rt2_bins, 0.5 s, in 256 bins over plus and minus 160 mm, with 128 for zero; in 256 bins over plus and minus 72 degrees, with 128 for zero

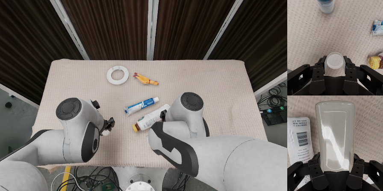R 383 -85 71, -4 8 -100, -80 -60 -1, 56. L 328 200 106, 3 -8 -100, 58 -81 8, 33. Camera 199 15 841, 40 4 -91, 13 -99 1

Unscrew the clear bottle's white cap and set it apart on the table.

0 128 130 104 121 125 131 207 127 134 77 135 131 131 255
